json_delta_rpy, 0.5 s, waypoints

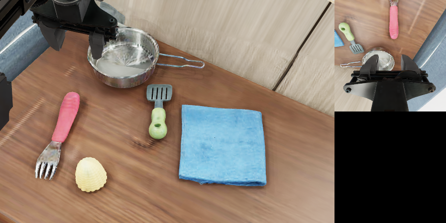R 392 151 113, 17 12 -98, -29 95 7, 39. Camera 35 -181 579, 54 31 -78, 50 -86 0

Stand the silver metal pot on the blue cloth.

{"arm": {"position": {"x": 57.5, "y": 34.5, "z": -60.6}, "rotation": {"roll": -6.1, "pitch": 9.9, "yaw": 8.9}, "grip": 0.78}}
